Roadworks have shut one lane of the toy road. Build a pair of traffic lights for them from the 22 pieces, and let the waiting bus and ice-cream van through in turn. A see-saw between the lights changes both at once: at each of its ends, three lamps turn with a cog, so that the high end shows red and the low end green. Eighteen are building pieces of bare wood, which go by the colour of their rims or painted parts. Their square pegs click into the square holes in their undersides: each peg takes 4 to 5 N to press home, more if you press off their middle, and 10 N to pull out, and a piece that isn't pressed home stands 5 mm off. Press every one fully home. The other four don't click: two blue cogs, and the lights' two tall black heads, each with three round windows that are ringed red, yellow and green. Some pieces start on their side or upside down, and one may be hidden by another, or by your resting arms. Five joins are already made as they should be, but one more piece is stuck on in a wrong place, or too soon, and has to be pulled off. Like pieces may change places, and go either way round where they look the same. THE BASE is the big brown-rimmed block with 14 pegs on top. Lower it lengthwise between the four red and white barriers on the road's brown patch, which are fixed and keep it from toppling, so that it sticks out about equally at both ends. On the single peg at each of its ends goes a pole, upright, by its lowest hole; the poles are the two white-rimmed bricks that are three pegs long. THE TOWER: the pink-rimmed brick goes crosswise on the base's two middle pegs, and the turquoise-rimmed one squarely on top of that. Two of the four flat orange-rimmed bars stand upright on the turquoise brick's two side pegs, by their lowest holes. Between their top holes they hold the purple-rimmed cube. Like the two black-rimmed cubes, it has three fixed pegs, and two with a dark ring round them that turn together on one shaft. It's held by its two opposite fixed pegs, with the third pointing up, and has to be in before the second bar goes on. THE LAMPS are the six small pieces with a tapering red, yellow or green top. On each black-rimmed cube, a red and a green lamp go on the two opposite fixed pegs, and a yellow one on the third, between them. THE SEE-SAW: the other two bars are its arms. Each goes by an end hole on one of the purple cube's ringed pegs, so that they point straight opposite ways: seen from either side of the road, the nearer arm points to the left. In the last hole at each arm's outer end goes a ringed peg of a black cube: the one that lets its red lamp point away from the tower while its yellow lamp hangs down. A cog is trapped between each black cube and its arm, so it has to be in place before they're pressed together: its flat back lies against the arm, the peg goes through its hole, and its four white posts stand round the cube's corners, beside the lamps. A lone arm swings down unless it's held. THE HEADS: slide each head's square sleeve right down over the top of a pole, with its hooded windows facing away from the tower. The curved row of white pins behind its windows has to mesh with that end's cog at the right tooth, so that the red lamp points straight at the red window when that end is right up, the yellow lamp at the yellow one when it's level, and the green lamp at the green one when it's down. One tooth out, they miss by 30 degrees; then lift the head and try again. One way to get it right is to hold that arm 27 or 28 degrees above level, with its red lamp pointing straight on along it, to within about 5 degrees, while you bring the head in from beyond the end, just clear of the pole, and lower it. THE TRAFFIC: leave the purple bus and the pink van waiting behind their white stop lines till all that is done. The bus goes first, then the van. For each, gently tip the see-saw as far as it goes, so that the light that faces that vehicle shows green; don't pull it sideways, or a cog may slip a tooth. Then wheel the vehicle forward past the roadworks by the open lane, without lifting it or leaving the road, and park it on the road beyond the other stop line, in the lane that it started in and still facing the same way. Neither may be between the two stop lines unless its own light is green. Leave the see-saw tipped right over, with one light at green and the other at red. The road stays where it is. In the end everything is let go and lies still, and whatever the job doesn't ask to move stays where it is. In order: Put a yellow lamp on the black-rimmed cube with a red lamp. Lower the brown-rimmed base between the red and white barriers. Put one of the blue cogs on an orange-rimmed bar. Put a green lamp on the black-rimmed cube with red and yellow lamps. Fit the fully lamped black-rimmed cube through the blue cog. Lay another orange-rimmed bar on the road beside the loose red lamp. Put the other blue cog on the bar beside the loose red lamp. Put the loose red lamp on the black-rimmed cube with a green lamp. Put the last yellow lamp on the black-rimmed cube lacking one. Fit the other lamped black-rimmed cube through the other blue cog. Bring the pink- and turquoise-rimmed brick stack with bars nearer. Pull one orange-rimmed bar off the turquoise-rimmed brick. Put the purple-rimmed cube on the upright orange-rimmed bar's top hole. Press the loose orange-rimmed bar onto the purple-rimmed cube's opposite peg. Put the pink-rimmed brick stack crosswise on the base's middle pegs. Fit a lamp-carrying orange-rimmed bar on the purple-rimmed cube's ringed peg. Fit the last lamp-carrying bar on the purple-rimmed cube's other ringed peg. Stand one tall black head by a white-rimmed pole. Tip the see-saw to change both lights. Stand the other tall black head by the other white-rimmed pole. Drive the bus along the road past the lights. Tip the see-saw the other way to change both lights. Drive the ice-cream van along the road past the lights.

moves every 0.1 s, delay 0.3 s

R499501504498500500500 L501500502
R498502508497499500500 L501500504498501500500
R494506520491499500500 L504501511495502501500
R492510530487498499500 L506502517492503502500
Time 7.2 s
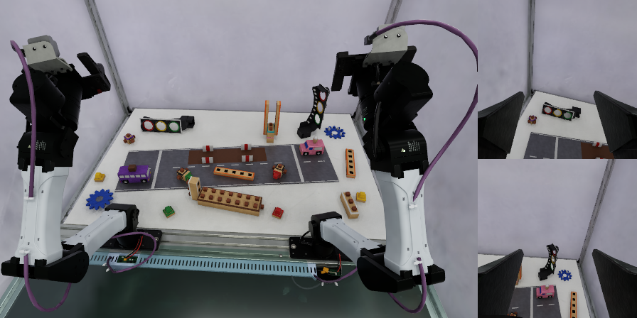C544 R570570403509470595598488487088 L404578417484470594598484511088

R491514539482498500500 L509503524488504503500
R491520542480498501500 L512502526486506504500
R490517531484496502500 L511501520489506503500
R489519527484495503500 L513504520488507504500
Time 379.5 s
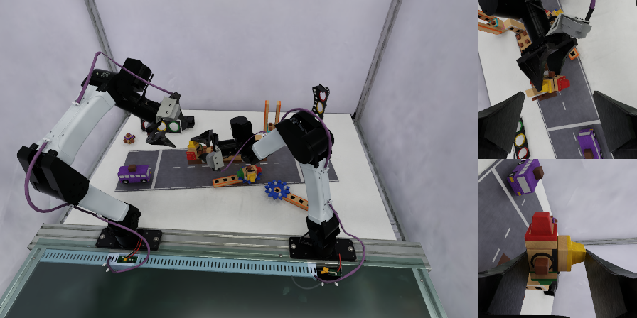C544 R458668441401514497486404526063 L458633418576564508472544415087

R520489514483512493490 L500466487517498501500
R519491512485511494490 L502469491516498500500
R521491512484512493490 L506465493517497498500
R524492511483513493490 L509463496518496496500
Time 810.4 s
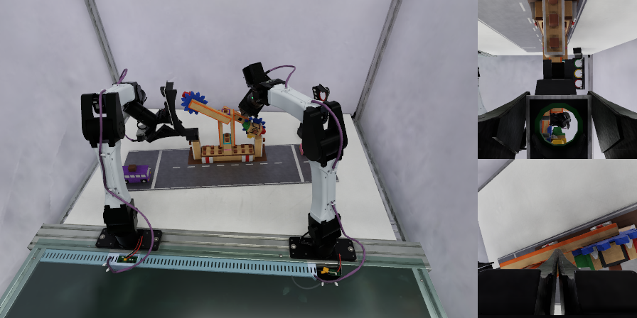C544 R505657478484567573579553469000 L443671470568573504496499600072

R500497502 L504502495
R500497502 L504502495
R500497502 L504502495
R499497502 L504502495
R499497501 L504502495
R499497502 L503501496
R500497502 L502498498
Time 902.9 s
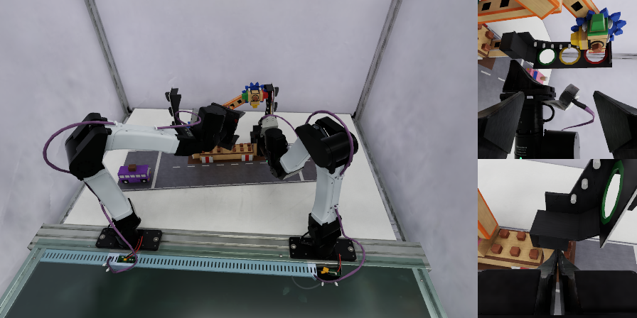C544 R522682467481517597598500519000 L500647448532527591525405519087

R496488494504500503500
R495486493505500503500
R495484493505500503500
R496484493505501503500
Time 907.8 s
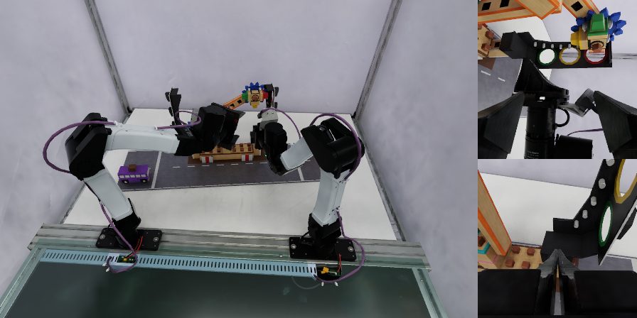C544 R519673468480510598598502520000 L500647448532527591525405519087

R496491513503499502500
R496493510502499502500
R497493509
R497492509502499502500
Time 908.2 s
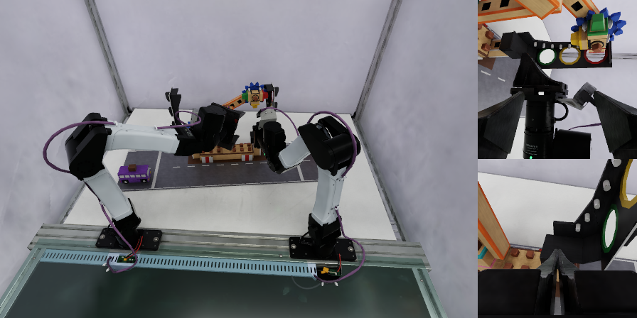C544 R519673471480510597598502520000 L500647448532527591525405519087

R497492509502499502500
R497492509502499502500
R497492509502499502500
R497492509
R497493508
R498496505
R499499502
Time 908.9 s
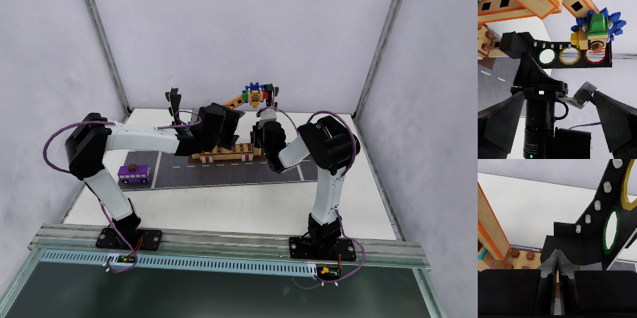C544 R519673471480510597598502520000 L500647448532527591525405519087

hold
hold
R499503501
R500506501
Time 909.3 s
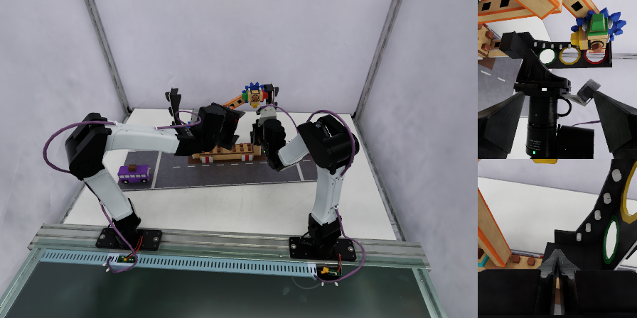C544 R518672473479509597598502521000 L500647448532527591525405519087

R500508501
R500509501
R500508500
R501509499
R501510499
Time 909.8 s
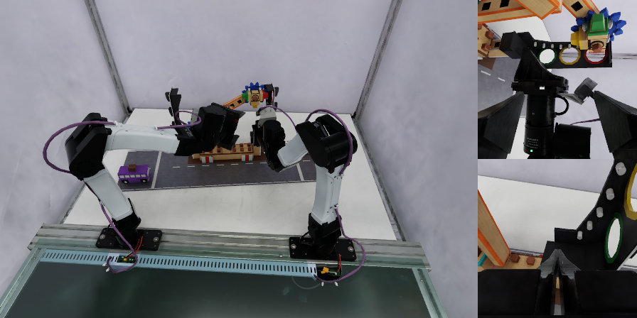C544 R518673473479509597598502521000 L500647448532527591525405519087

R502511498
R502513498
R502514497
R503517495497500499500
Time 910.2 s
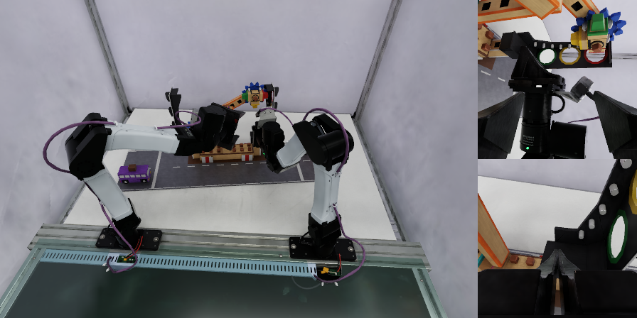C544 R518675474479508597598503521000 L500647448532527591525405519087

R504519492496500498500
R505523490494500497500
R506528488492500496500
R507534486490500495500
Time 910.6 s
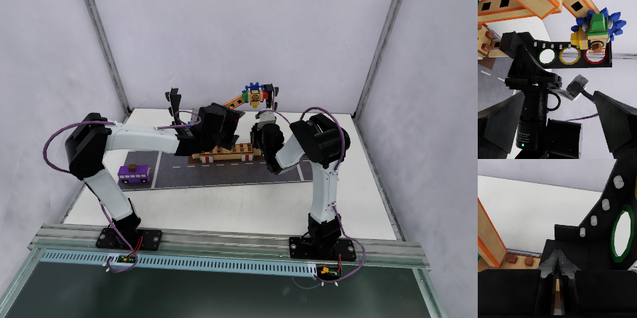C544 R517677475479507598598503521000 L500647448532527591525405519087

R508541484487499493500
R509547483485500492500
R509552482484500491500
R509551482484500491500
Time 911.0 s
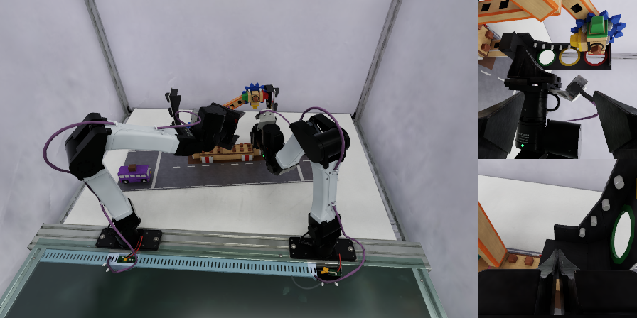C544 R517677474479507597598503521000 L500647448532527591525405519087

R510556480482500490500
R510560479481500490500
R511563478480500489500
R511563478480500489500
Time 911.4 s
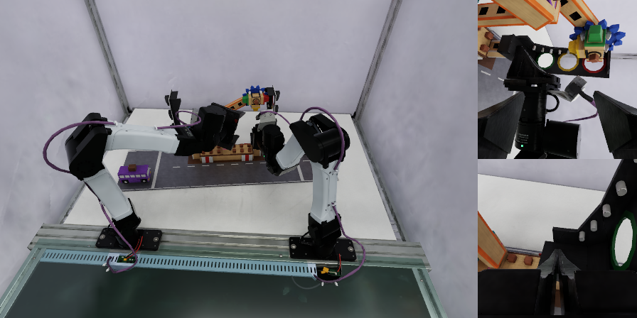C544 R518677474479507597598503521000 L500647448532527591525405519087

R511566477478500488500
R512569476477500488500
R512569476477500488500
R512568476478500488500
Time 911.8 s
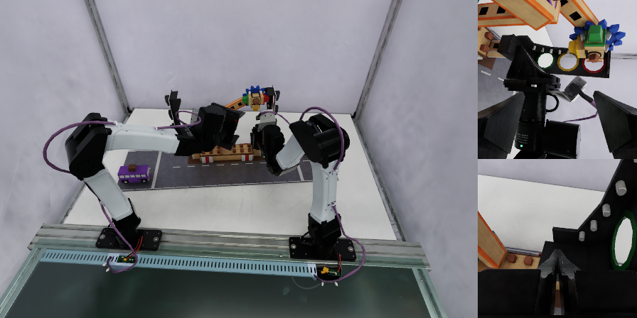C544 R518677474479507597598503521000 L500647448532527591525405519087

R512568476478500488500
R512568476478500488500
R512568476478500488500
R512568476478500488500
R512568476478500488500
R512568476477500488500
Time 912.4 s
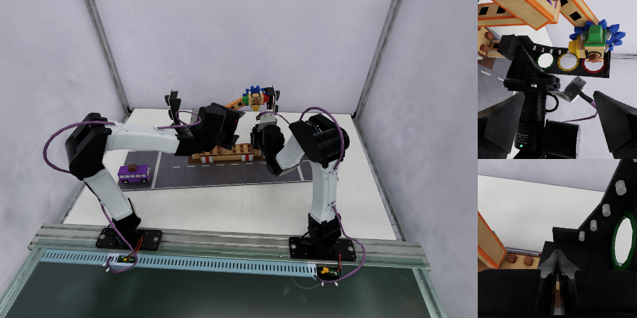C544 R518677474479507597598503521000 L500647448532527591525405519087

R512568476477500487500
R511568476477500487500
R511568476477500487500
R512568476477500488500
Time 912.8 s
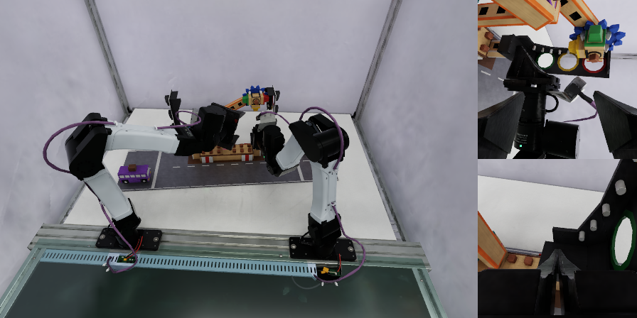C544 R518677474479506597598503521000 L500647448532527591525405519087

R511568476477500488500
R500500500500500500500
hold
R500503499
R500504499
R501501496 L494495499501501501500
R502498493 L489490499
R504493484498501498500 L476483500501501505500
R506489476498501498500 L464477500501501508500
R507489474 L463480502501501509500
R508493469498501498500 L459485503501501512500
R508502465496501497500 L459493503500502515500
R508508466495501496500 L463498502499502516500
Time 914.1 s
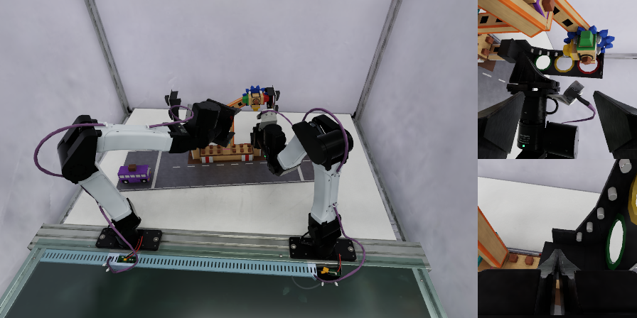C544 R518675473479506598598503521000 L496643448532527591526405519087

R510505464495502497540 L459499501499502517461
R512503464494502497540 L458501499499503518461
R512507467493503497540 L463502500499503516472
R514508467491503497510 L460503498499503516500
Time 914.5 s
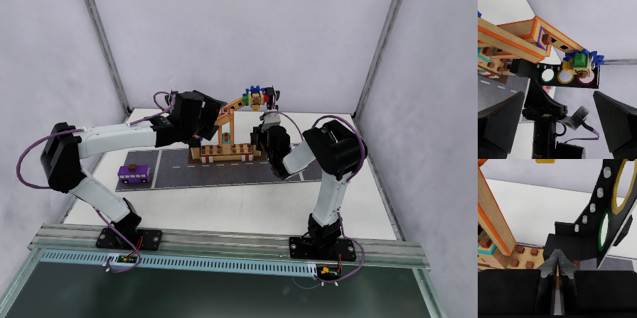C544 R520670465478505597597503522000 L484638451528528592534408518087

R516513467488504496507 L459507496499504518500
R516519467486504496500 L461509495499504517500
R519522465484504495500 L458512493498504519500
R520527465482505495500 L458517491497504520500
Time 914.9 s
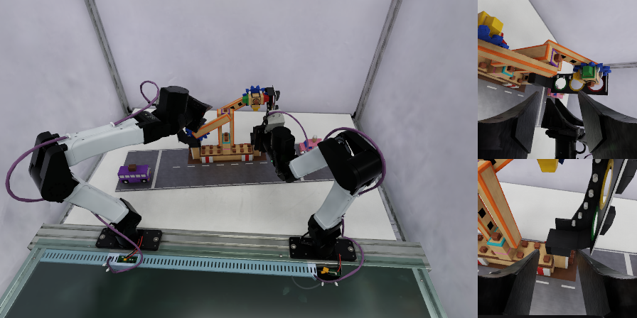C544 R522665457478505597598504522047 L471636452524531592547413517049

R520532466481505494500 L461519491497504519500
R522533464480505493500 L459521489496504520500
R525535463478506492500 L459521487496505520500
R524534466479506492500 L463520487496505519500
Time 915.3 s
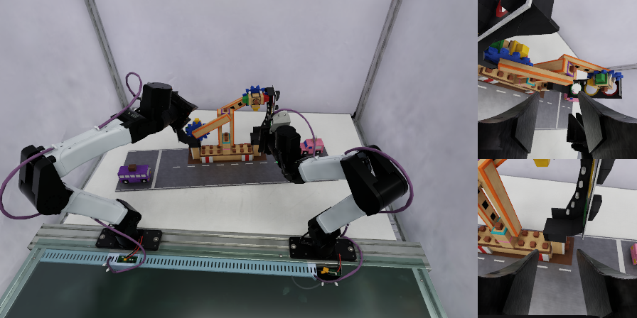C544 R526663449480512597598506519048 L458636452519533592558420517049

R524531466480506493500 L462522485496506519500
R524526468480507493500 L463524483496507520500
R523520470482506493500 L465524483495506519500
R521512475484507494500 L465525481495507520500
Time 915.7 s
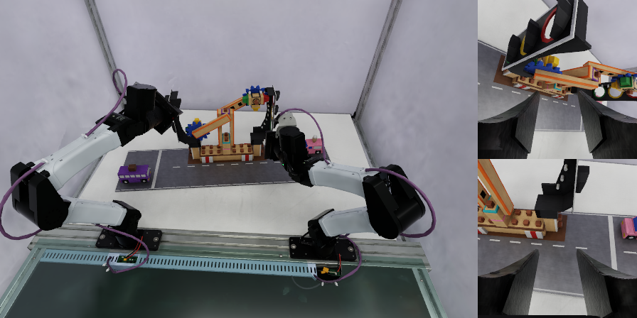C544 R531666440484526595599505515048 L445638449514537592570430517049

R520510479484507494500 L466526480495508520500
R520510482484507494500 L466528480495507520500
R519509485486507494500 L467529478494508520500
R518509487489506495500 L469529477494509521500
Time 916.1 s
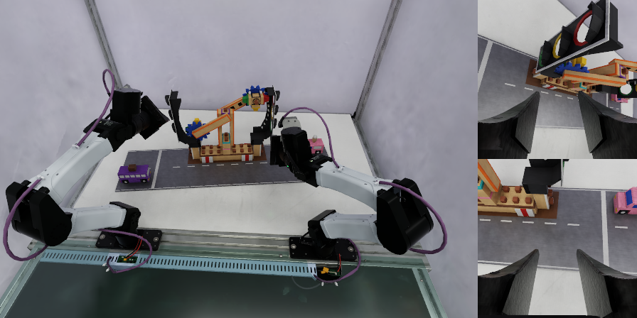C544 R536669433488539591599504511048 L433642446509540591580443517049

R517509489491506495500 L471528479494509520500
R516509490493505496500 L472531479494509520500
R514506490495504497500 L473533479494510521500
R512504491497503498500 L477531481495510518500
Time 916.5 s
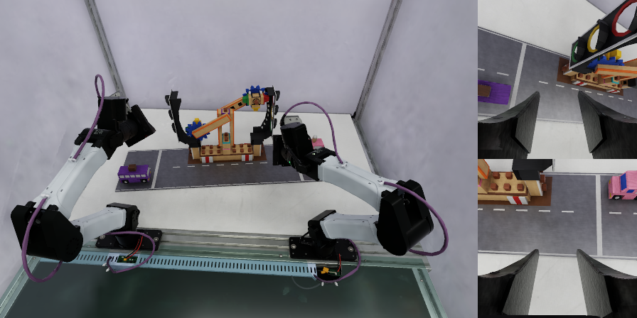C544 R539669430492549587600502508048 L421648440503544590589458517049

R509502493498503498500 L477533483495511519500
R507503494498502499500 L477533486496512519500
R506504495498502498500 L480533490496511517500
R505504496498502498500 L484531496497511515500
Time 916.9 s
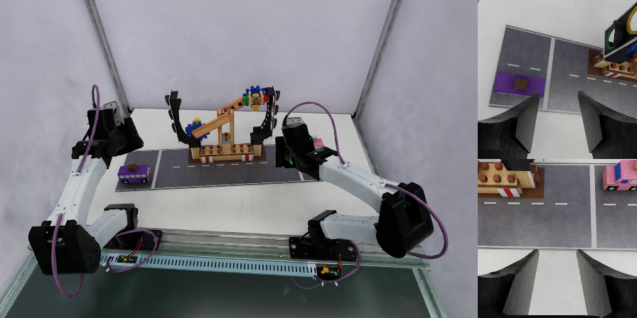C544 R541670429494552585600501506048 L411655434497547588596476516049

R505504496 L489525502499511512500
R505504496 L490521506500510510500
R505503496 L491515507502508509500
R505503496 L495512510503507506500
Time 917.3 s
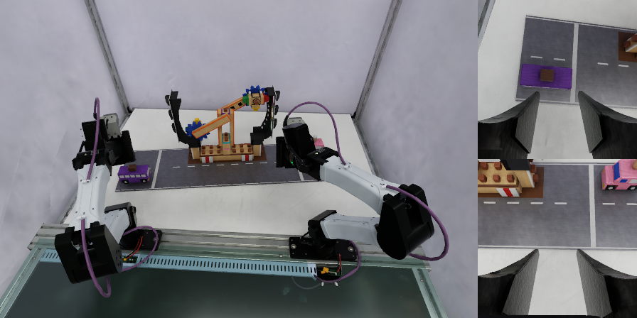C544 R541670428495552585600501506048 L403665431494551586599491512049

R505503496 L498510511503506504500
R505503496 L499509511502505503500
R505503496 L498508510502504502500
R505502497 L498508509503503501500
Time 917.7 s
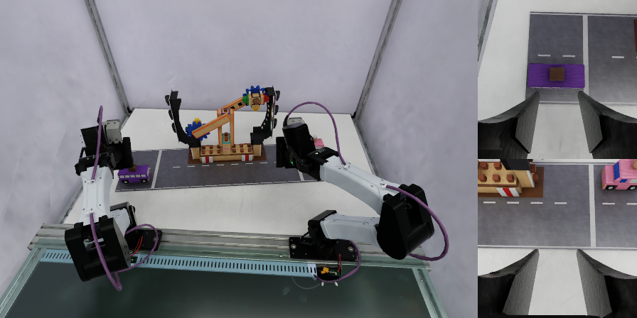C544 R541670428495552585600501506048 L400671431494552585600498508049

R504501498 L499506507503503501500
R503501499 L500506507502502501500
R502500500 L501505507502502501500
R502500500 L501505506
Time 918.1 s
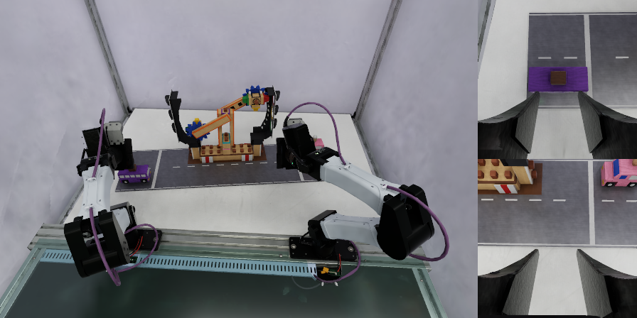C544 R542671427495553584600500506048 L399673433495552586600500506049

R503500500 L500505504
R503500501 L501503504
R503500501 L501503503
L501504503
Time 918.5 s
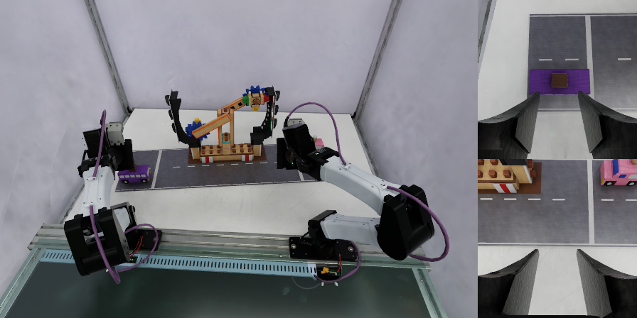C544 R542671427496554584600500505048 L399674435495551586600501506049

L501504502
L501504502
L501504502
L501504502
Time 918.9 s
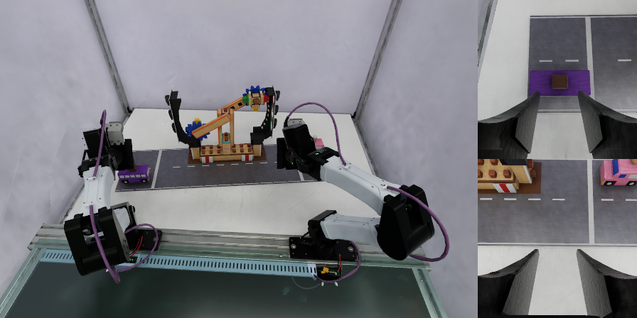C544 R542671427496554584600500505048 L399674435495550586600501505049

L501504502
L501504502
L501504502
L501503501
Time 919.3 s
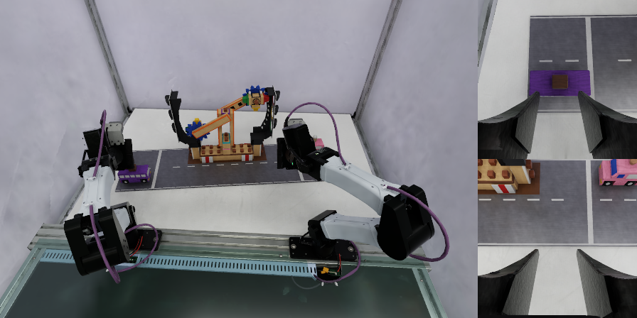C544 R543671427497553584600500504048 L399674435495550586600501505049

L502501501
hold
hold
hold
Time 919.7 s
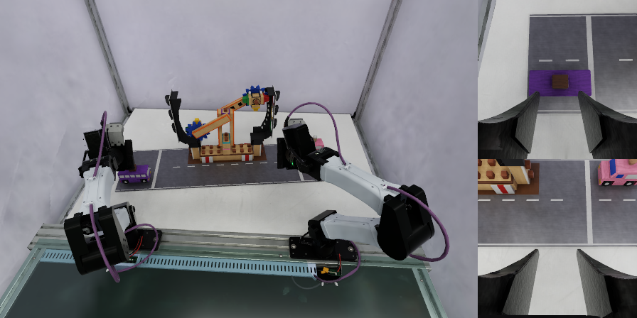C544 R543671427497553585600499504048 L399675435495550586600501505049

hold
L501503502
L500505503
L500511505
L500515508
L500518510500500499500
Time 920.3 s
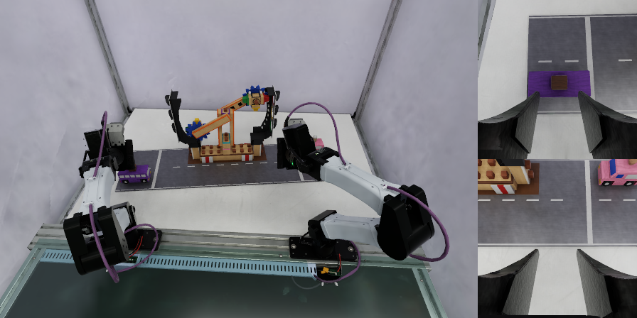C544 R543671427497553585600499504048 L399676436495550587600501505049

L498516511
L496508510
L496503510503498501500
L497501509503498501500
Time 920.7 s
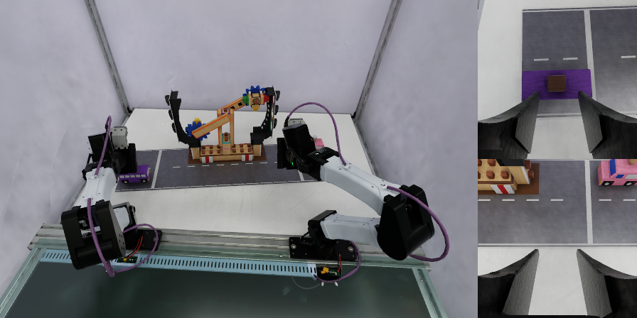C544 R543671427497553585600499504048 L400682437498552585600500503049

L498503508502498500500
L497504507
L497505506501497499500
L497505506501497499500
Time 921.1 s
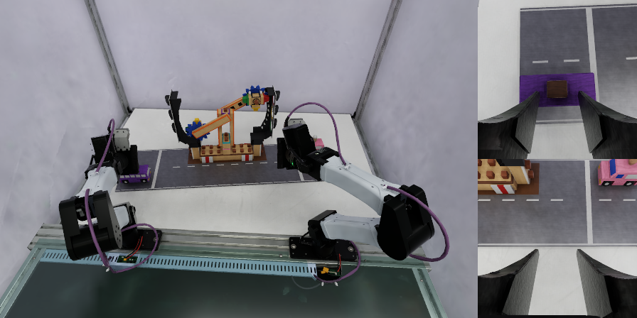C544 R543671427497553585600499504048 L400685439498552586600501502049

L498504505502497499500
L498503505502497499500
L498500504502497499500
L498499502
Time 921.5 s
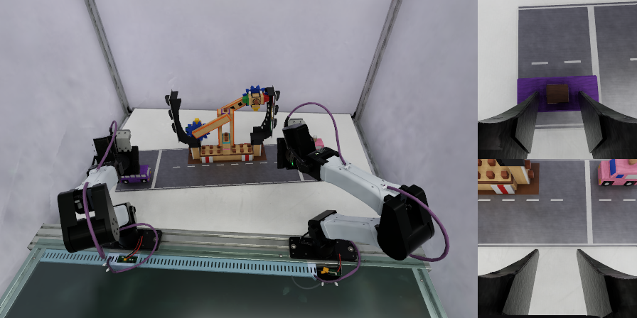C544 R543671427497553585600499504048 L399687441498552585600501502049

L498499501
L498500500
L498500500
hold
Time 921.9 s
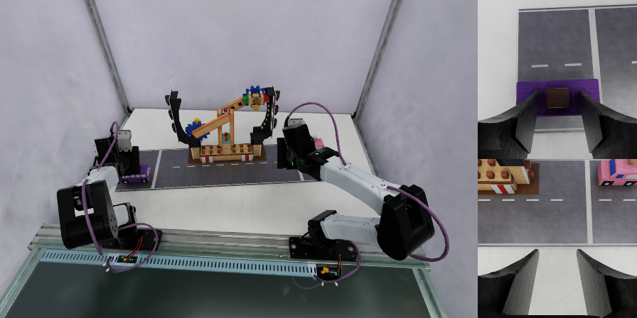C544 R543671427497553585600499504048 L399688442497551586600501503049

hold
hold
hold
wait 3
L500500500500500500460
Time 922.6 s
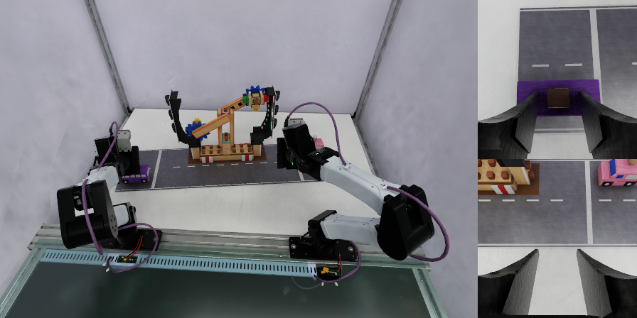C544 R543671427497553585600499504048 L399688442496551586600500504049

L500499500500501500460
L500499500500501500463
L500499500500501500475
L501499500500501500475
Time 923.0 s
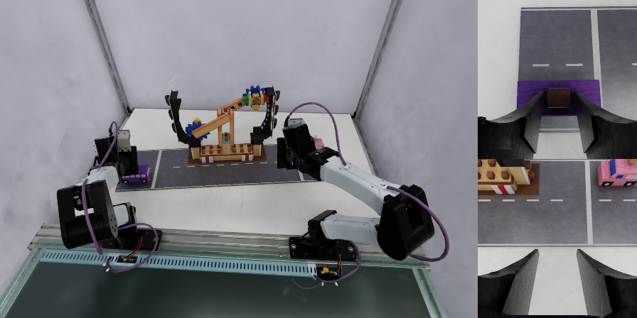C544 R543671427497553585600499504048 L399688442496551586600500505038

L501499500500501500475
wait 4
L503501500
L505502500
L513503501
L519504501
L525504501500500501490
